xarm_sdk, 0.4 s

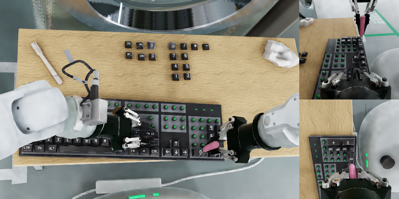R 271 -99 463, 1 28 -96, -100 6 0, 14. L 314 13 417, -5 -79 -61, -100 6 -1, 23. Camera 149 196 1235, 29 -21 -94, -8 -98 19
right.set_servo_cartesian([271.0, -99.4, 463.0, 179.8, 16.1, -93.8])
right.set_gripper_position(122)
left.set_servo_cartesian([313.7, 13.4, 416.7, -179.5, -52.6, -94.0])
left.set_gripper_position(199)

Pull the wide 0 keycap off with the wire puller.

right.set_servo_cartesian([273.6, -97.2, 476.9, 179.9, 16.1, -93.8])
right.set_gripper_position(0)
left.set_servo_cartesian([297.1, -6.2, 434.0, -180.3, -51.9, -93.9])
left.set_gripper_position(290)
